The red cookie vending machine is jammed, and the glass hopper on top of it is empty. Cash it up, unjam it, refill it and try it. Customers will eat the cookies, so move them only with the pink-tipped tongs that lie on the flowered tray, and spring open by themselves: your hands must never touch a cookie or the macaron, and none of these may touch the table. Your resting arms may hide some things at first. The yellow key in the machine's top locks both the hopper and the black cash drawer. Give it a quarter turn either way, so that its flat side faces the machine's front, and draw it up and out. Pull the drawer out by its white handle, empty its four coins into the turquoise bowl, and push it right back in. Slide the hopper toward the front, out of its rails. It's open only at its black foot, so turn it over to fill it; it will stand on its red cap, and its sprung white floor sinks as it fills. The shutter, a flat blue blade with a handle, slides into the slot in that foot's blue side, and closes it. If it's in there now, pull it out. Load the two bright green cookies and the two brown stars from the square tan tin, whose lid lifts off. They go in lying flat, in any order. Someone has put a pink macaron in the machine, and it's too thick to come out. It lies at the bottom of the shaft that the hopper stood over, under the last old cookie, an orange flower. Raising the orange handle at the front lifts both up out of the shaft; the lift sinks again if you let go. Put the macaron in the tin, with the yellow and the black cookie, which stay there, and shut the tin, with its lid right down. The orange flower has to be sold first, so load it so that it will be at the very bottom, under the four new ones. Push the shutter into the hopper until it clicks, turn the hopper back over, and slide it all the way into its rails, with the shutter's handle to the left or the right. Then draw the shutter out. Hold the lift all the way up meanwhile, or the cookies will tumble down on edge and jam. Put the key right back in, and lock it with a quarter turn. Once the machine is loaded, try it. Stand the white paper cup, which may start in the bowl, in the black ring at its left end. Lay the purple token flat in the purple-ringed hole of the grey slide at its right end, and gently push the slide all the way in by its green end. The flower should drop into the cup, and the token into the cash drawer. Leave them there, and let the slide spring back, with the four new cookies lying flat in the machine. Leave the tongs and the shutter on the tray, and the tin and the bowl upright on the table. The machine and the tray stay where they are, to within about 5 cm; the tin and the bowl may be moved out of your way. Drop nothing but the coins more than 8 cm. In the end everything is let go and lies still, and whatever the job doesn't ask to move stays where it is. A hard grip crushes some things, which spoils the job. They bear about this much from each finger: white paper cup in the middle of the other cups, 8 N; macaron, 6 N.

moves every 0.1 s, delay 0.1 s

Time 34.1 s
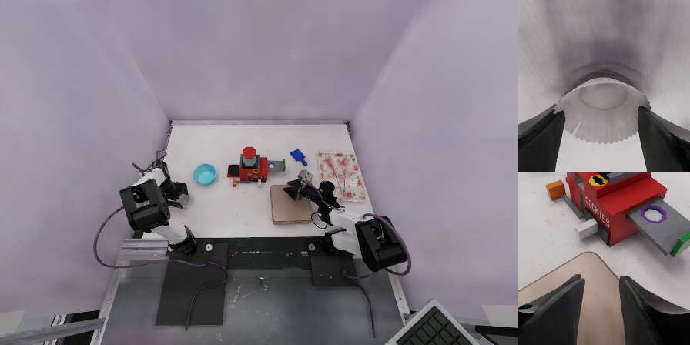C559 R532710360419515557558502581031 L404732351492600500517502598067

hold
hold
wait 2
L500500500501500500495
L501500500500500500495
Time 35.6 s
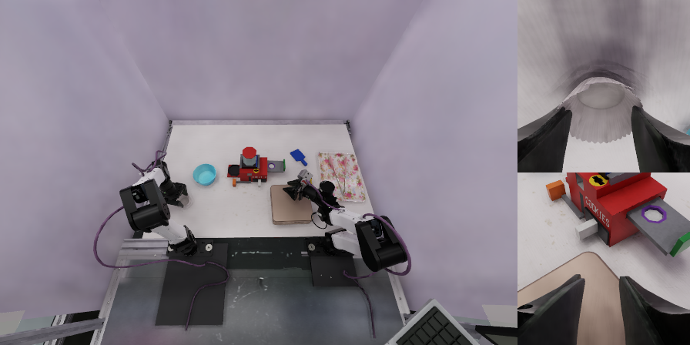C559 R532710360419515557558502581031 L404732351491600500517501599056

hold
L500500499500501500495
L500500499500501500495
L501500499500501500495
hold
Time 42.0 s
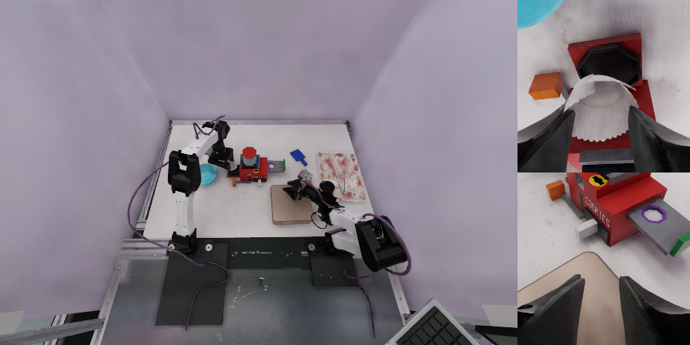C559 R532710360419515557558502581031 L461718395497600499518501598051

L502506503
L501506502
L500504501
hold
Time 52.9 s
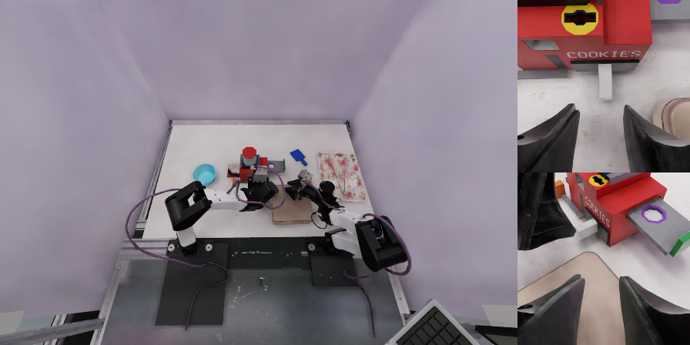C559 R532710360420515557558502581031 L502718367502548588600500498043

L503497502
L502497501
hold
hold
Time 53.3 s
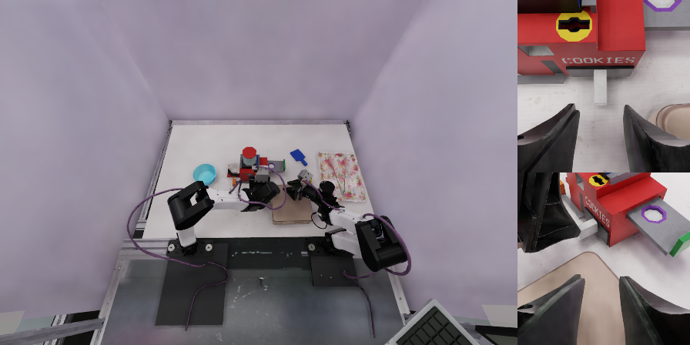C559 R532710360420515557558502581031 L503717368501546589600500499043

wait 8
L501505502
L503509505500501499500
L503516509
L503521512
L502522512
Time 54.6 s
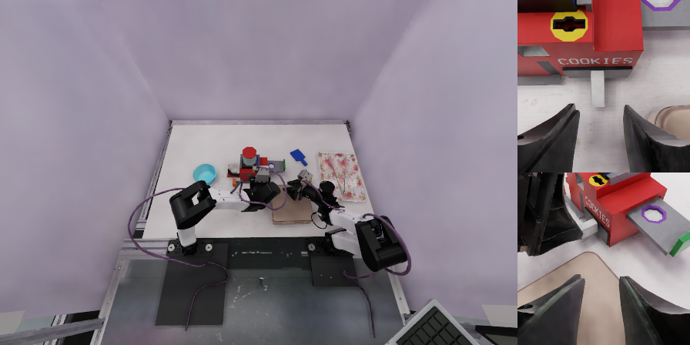C559 R532710360420515557558502581031 L505720369502545589600500498043

L500518510
L498515510
L497513509
L496514510
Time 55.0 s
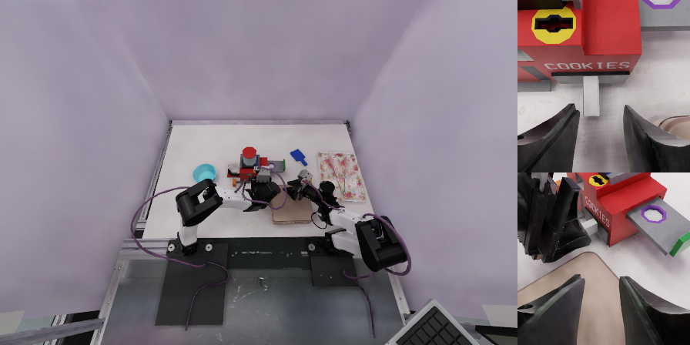C559 R532710360420515557558502581031 L506723372502544590600499498043

L495515509
L495514508498500501500
L495513507
L495512507
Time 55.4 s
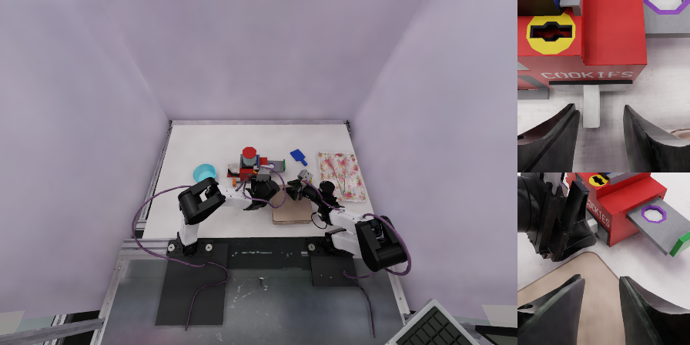C559 R532710360420515557558502581031 L505725374502545589600500498043

L496510506
L497507505
L498506504498500500485
L498506503498500500485
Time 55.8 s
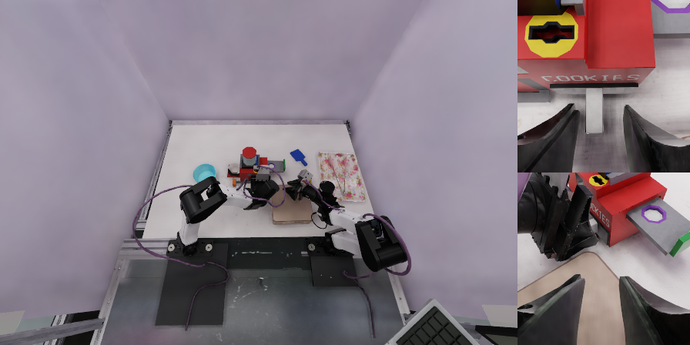C559 R532710360420515557558502581031 L504726375501545589600500499039

L498506503498500500489
L498505503
L498504502
L499502501
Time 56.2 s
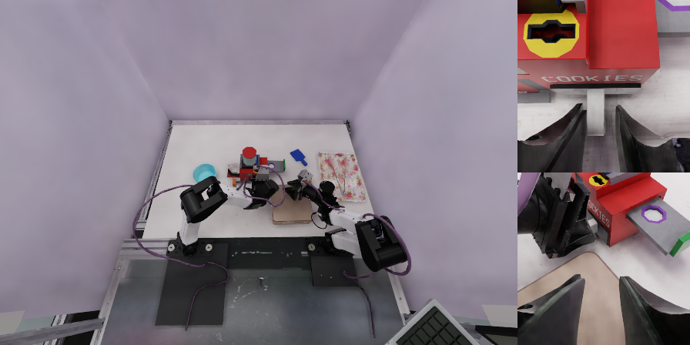C559 R532710360420515557558502581031 L504728375501546589600500499028

L501501500500501500486
L501501500500500500486
L500500500500500500489
hold
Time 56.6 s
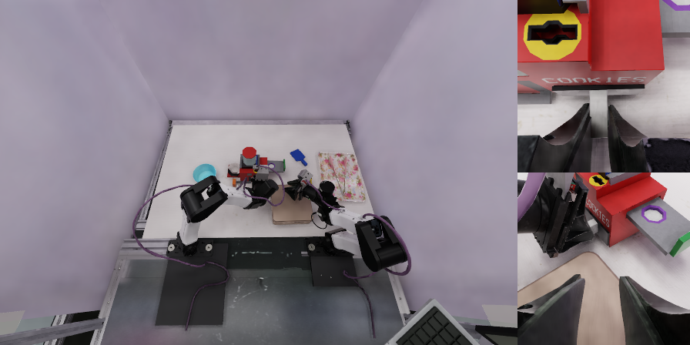C559 R532710360420515557558502581031 L504728375501546589600501499015

hold
hold
L501499500500500499486
L501499500500500499486
L501499500500500499487
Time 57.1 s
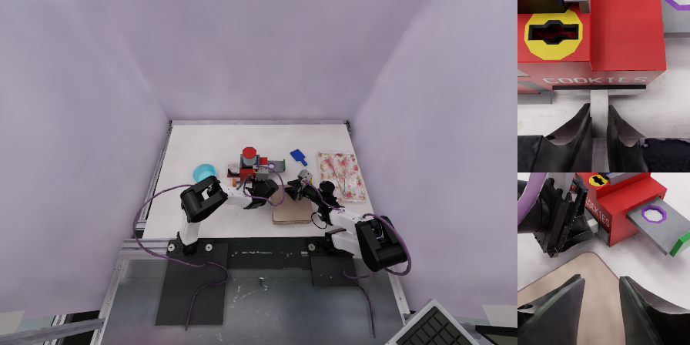C559 R532710360420515557558502581031 L504728375501546589600501499014

L501499500500501499487
L501499500500501499487
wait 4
L500498493500500499490
L500497487501499498490
L499498476
L496498466
L495498457500498500490
L495498454
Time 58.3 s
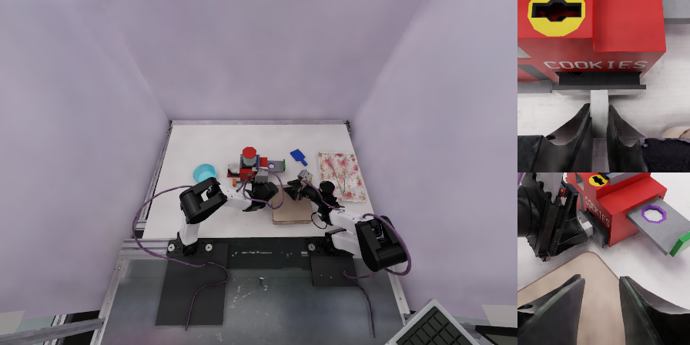C559 R532710360420515557558502581031 L503728370501546589600499499014

L495498456
L494498460
L494498465
L494498470500499501490
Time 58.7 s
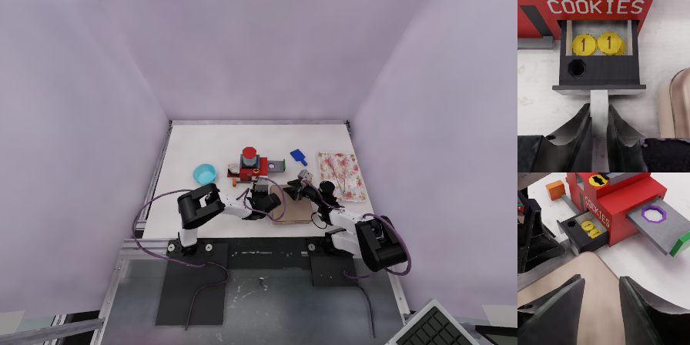C559 R532710360420515557558502581031 L503728360500546589600499500014

L494498475
L494497478
L494497480
L494497480
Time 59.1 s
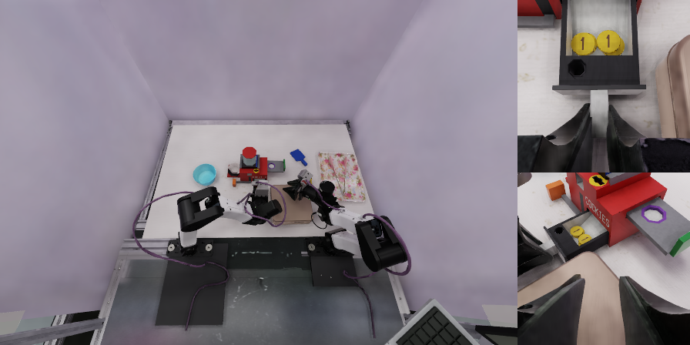C559 R532710360420515557558502581031 L503729355500546589600499500014

L494497484
L495497484500501502490
L496496485
L496496487
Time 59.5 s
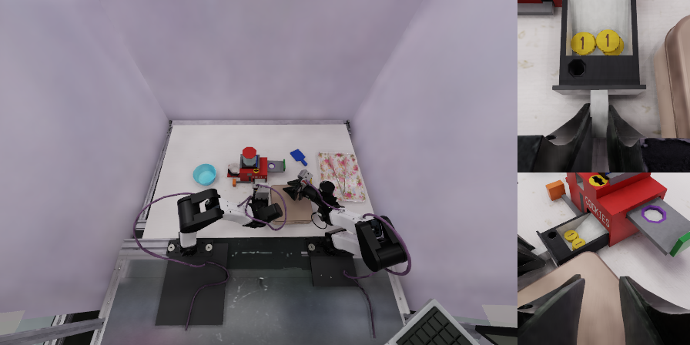C559 R532710360420515557558502581031 L504729352501547588600499500014

L495495489
L494494493
L493494496
L493493496
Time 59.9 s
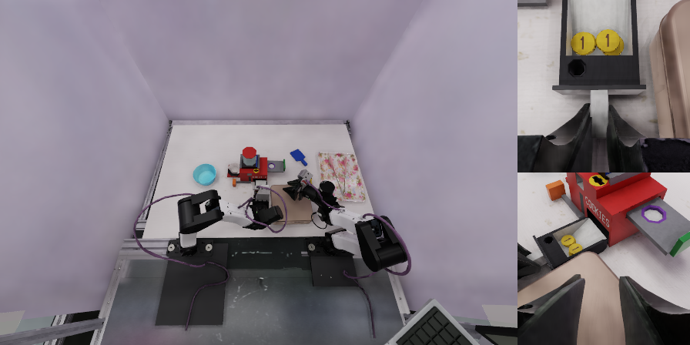C559 R532710360420515557558502581031 L505729350502548588600499498014

L492493496
L493494497
L494495499
L495496501503499501490
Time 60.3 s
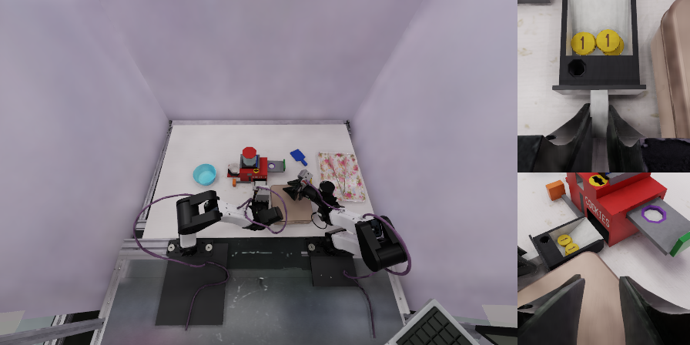C559 R532710360420515557558502581031 L504729349502548588600499498014

L495498502503499501490
L497498502
L499497502
L501497502
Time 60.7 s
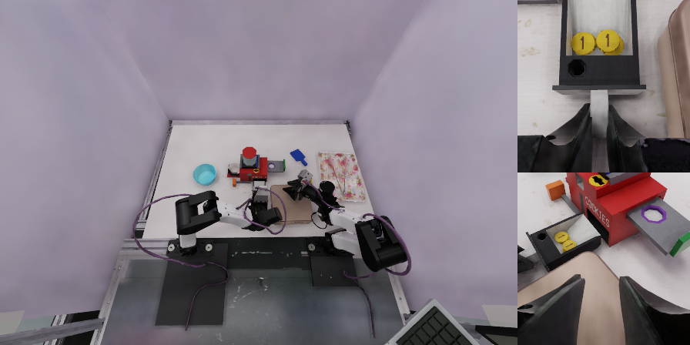C559 R532710360420515557558502581031 L502728349500547588600501499014

L502498501
L502499501
L502500501
L502500500
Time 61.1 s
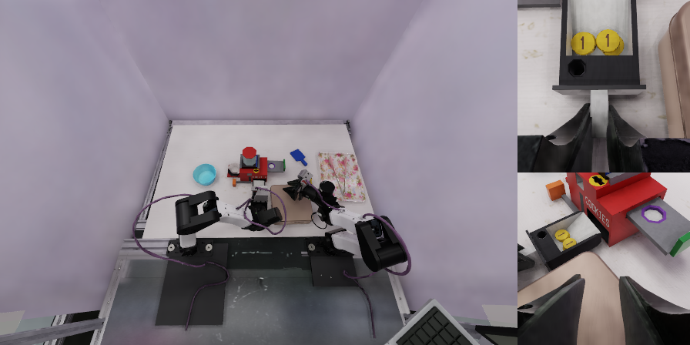C559 R532710360420515557558502581031 L502728349500546589600501500014

hold
hold
hold
hold
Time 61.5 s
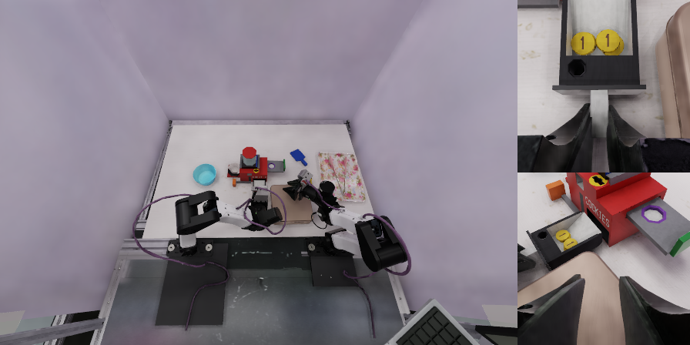C559 R532710360420515557558502581031 L503728349501546589600500500014

L498494499
L497487498
L491479493499498501490
L485475489497496502490
L477478484496493502490
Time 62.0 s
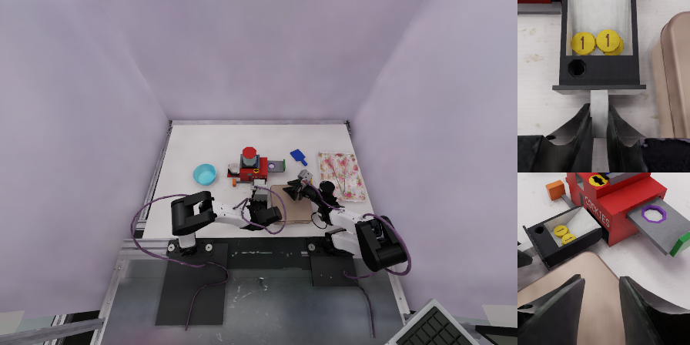C559 R532710360420515557558502581031 L501723348501546589600499499014

L474480483496490501490
L470483481496488500490
L466486480495486500490
L461486483494484500490
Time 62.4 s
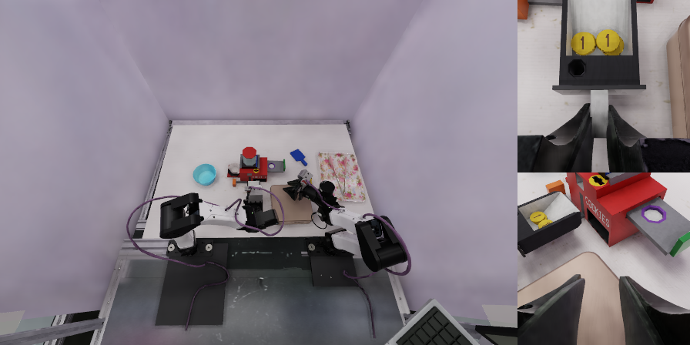C559 R532710360420515557558502581031 L495718343495549587600498507014

L457484487493481499490
L454482493492479498490
L452482497490477498490
L449483503488475498490
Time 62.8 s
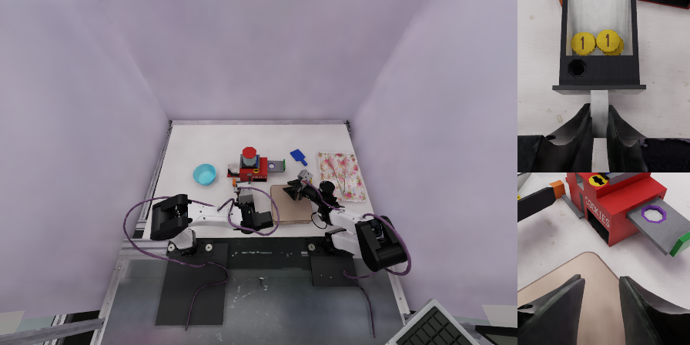C559 R532710360420515557558502581031 L484713340484553583597494522014

L448483507486473499490
L460489504488480500490
L462489503487481500490
L462489503487481500490
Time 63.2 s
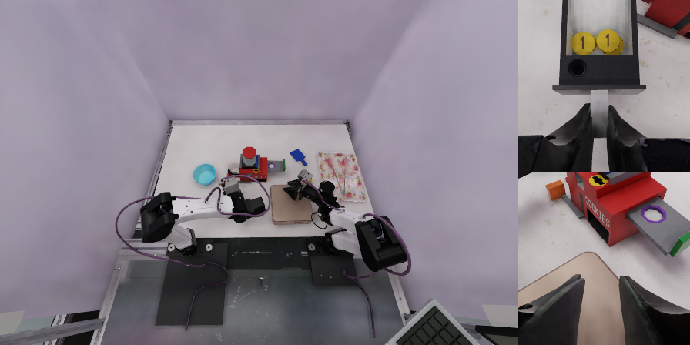C559 R532710360420515557558502581031 L471708345469559574590493543014

L470491502488484500490
L469488509488482500490
L470488513487482499490
L476491511488485499490
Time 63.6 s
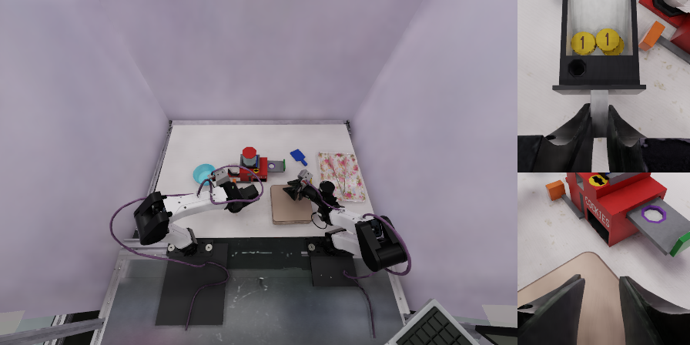C559 R532710360420515557558502581031 L463704350459565564581493558014

L477491518488486499490
L482493520486489499490
L487494520486491499490
L487494525485491495490
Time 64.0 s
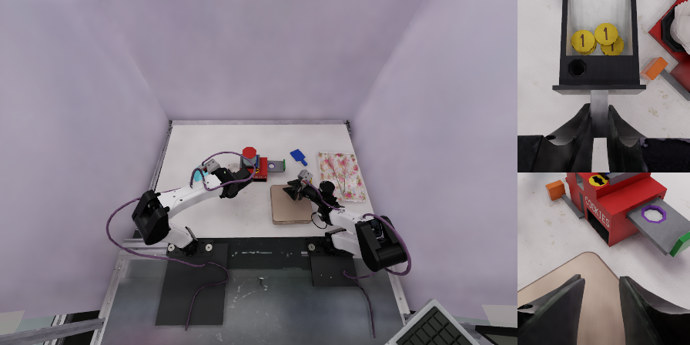C559 R532710360420515557558502581031 L456700359453569555570492571014

L489495523484494491490
L492495517483498484490
L493495512483501479490
L497498503483506476490
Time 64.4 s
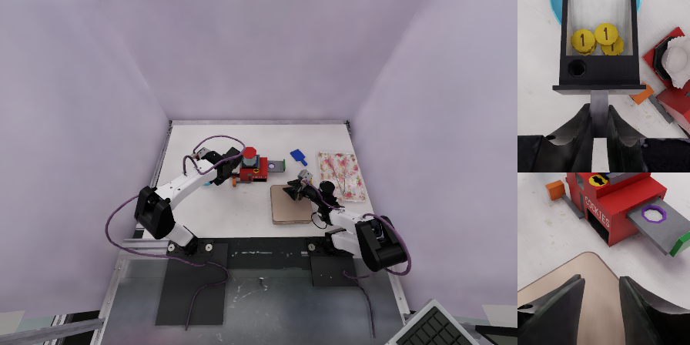C559 R532710360420515557558502581031 L450697367456579544563492577014

L502495500485508472490
L504489501488509469490
L505487502490509468490
L505487504491511467490
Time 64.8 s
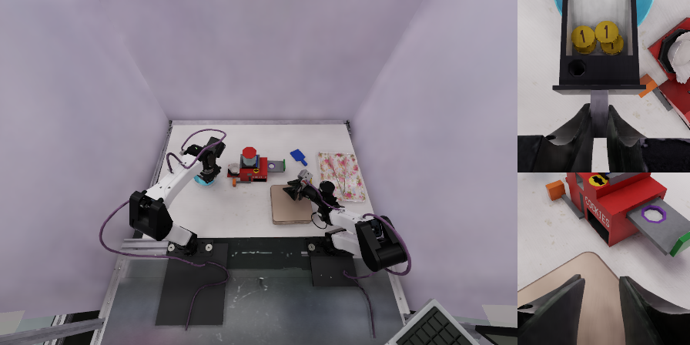C559 R532710360420515557558502581031 L445697367476591534562488577014

L505487504493512466490
L504486504494513466490
L503485504496513465490
L502484505497514465490
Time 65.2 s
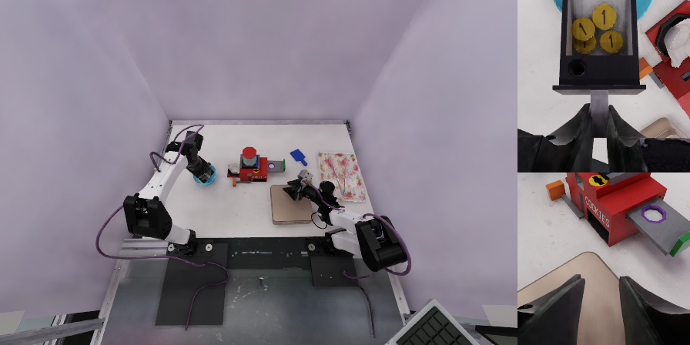C559 R532710360420515557558502581031 L439697368500596528561478576014

L500485504496515465490
L499488504494516465490
L499490502492516465490
L499491502491516466490
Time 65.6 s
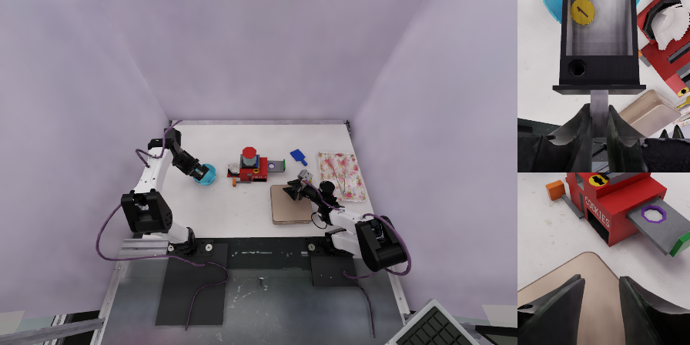C559 R532710360420515557558502581031 L433696371525594523560466572014

L500489501492515468490
L504487500494512472490
L506487499495509475490
L507486499495507477490
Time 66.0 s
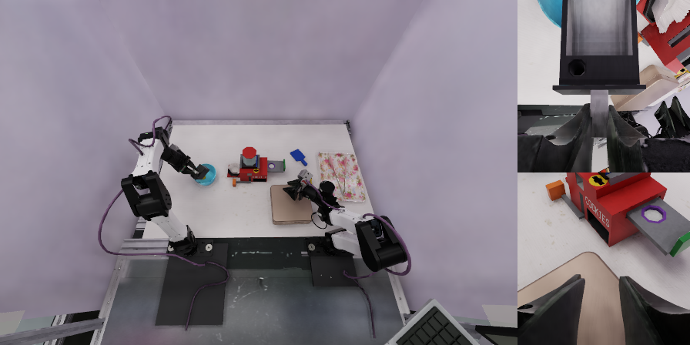C559 R532710360420515557558502581031 L429697373542590514562461568014

L506487501495505478490
L505488503495503480490
L505489503495501481490
L506489503496500482490
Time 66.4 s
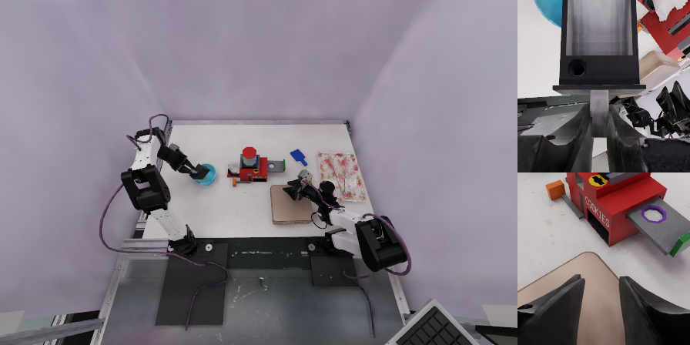C559 R532710360420515557558502581031 L427697374549587509562458566014

L507488503496499484490
L509489502497499485490
L510488503497498486490
L510488502497497486490
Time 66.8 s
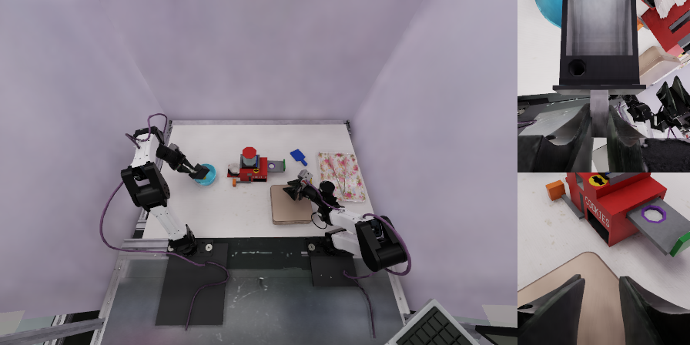C559 R532710360420515557558502581031 L426697374551586507563457565014

L510488503497497486490
L510489502497497486490
L510489503497497487490
L510490502498497488490
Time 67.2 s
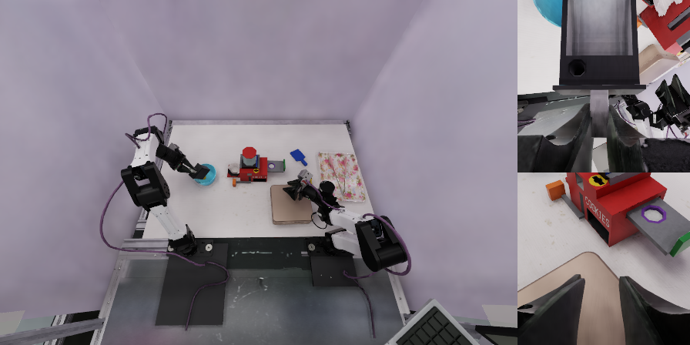C559 R532710360420515557558502581031 L426697374553584506561456566014

L509490501499498490490
L509491501500498492490
L507493501500499494490
L504496502501499496490
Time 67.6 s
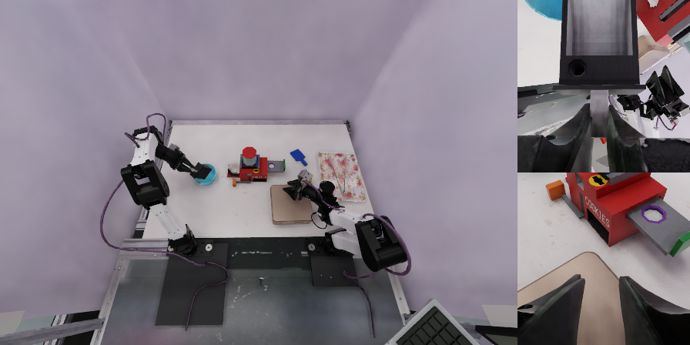C559 R532710360420515557558502581031 L428695374559580506556453568014

L502499502
hold
hold
hold
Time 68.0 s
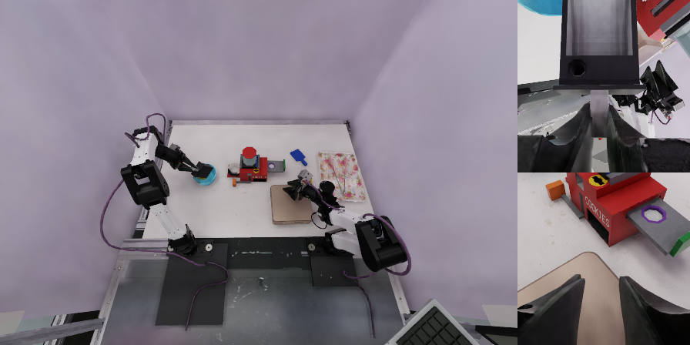C559 R532710360420515557558502581031 L429694375561579507555452568014

L499502500
L499502500
L499502500
hold
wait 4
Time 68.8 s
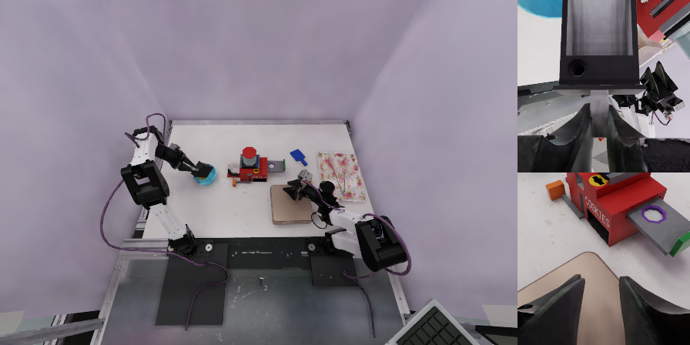C559 R532710360420515557558502581031 L428694375561579507555451568014

hold
L500501498
hold
hold
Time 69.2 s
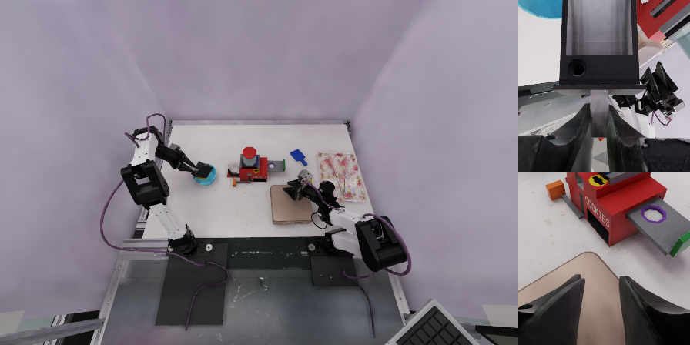C559 R532710360420515557558502581031 L429695375561579507555451568014

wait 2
L501494499502498505490
L502489499504496508490
L507483498506492515490
L512477497508488520490
L518476496509487523490
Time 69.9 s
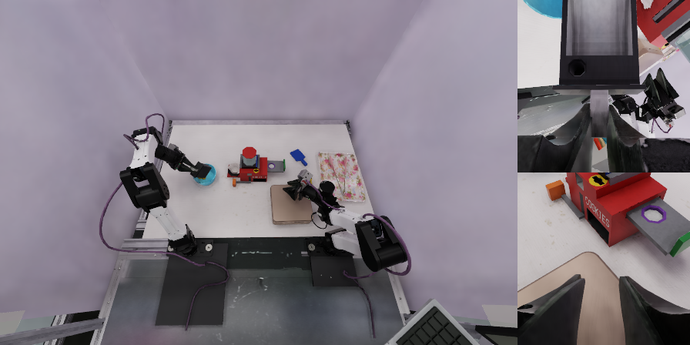C559 R532710360420515557558502581031 L429692373553584513556455569014

L520479496508486524490
L517487500507485525490
L513493503505484526490
L512498505505485528490
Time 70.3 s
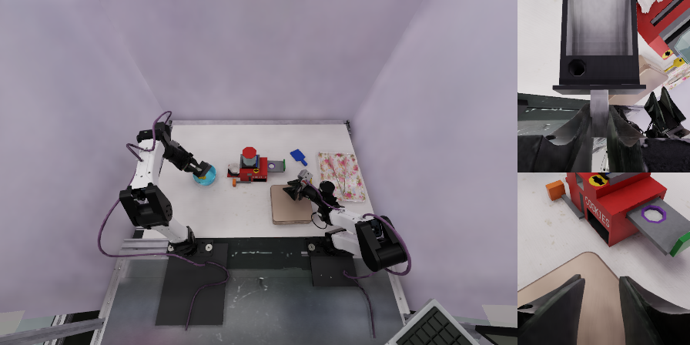C559 R532710360420515557558502581031 L437685369531592522560463571014

L511498507506486528490
L510496507508488528490
L509493507510490527490
L509486507514495525490
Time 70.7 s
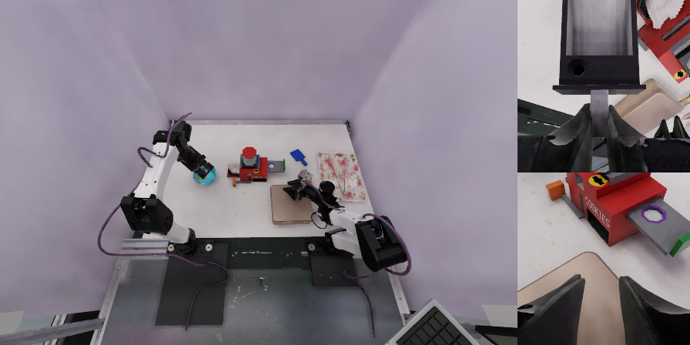C559 R532710360420515557558502581031 L444685367507597524564477573014

L509479507517499523490
L510469507521504520490
L510462507524507517490
L511459507526509515490
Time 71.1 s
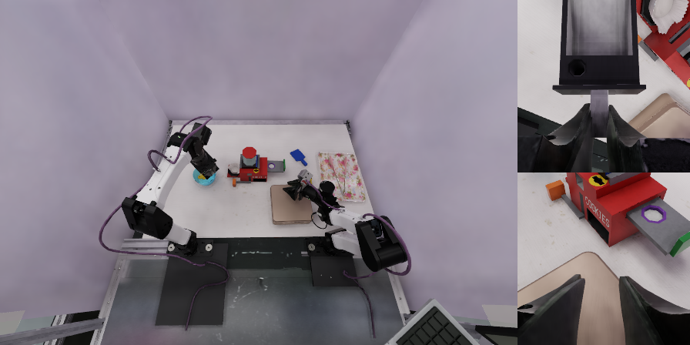C559 R532710360420515557558502581031 L450682365492594534574482565014

L513459507526511514490
L518464508527512514490
L522470509528513514490
L528480508529513513490
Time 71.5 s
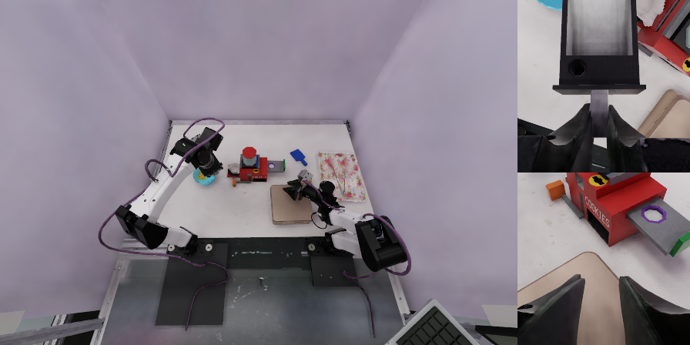C559 R532710360420515557558502581031 L457675361489585551585481550014

L531490506528513513490
L532501504526512512490
L534505506526510511490
L530503508524507508490
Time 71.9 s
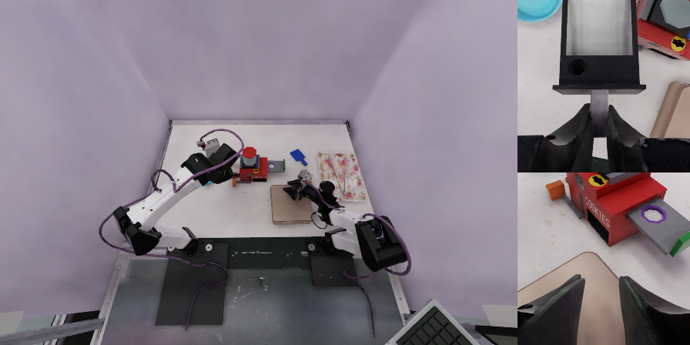C559 R532710360420515557558502581031 L468678356490574566594486530014

L531502507524507506490
L533502507524507504490
L533504505523507504490
L534507502521507504490
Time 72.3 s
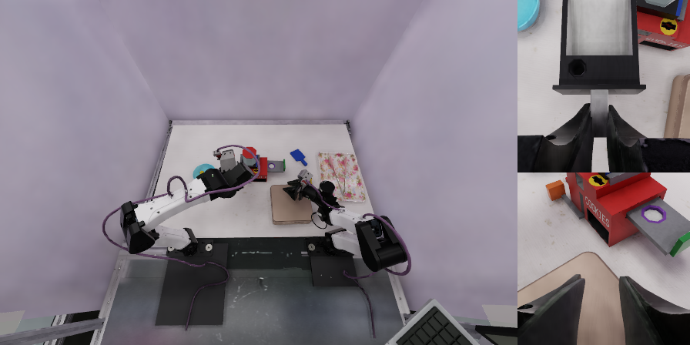C559 R532710360420515557558502581031 L477685352494565576598491516014

L535508502521506503490
L535511502520505503490
L533517502518504503490
L532519502516503501490
